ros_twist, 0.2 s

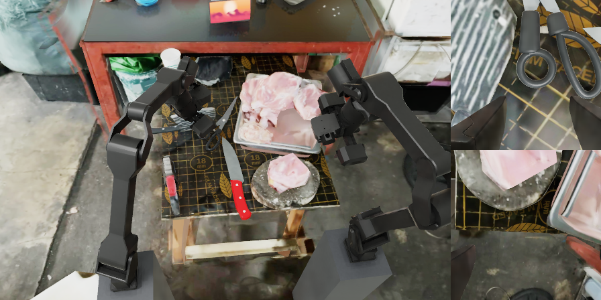R 225 -254 213, 24 6 -97, 96 11 24, 85. L 438 93 78, 17 -23 -96, -83 -56 -1, 42. Camera -313 87 941, 59 -7 -80, -12 -99 0

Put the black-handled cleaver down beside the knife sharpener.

right_twist: {linear: {x: 0.000, y: 0.000, z: 0.000}, angular: {x: 0.00, y: 0.00, z: 0.00}}
right_gripper: {position: 0.085}
left_twist: {linear: {x: 0.075, y: 0.108, z: 0.002}, angular: {x: -0.04, y: 0.01, z: -0.64}}
left_gripper: {position: 0.042}
